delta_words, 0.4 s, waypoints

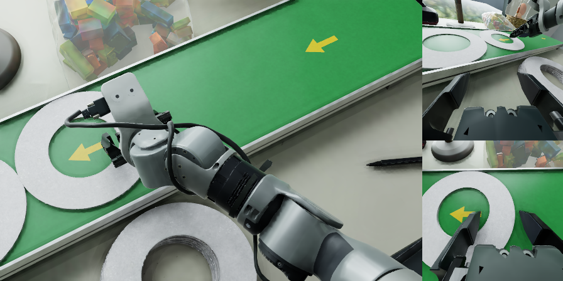R -121 618 382, -37 66 66, 87 -1 49, 65. L -239 622 142, 7 28 96, 98 -19 -2, 83. Camera 673, 0 86 51, 100 0 0

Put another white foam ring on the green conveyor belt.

R right 24 up 31 near 19 tipnear 1 ccw 5 open 1 L right 0
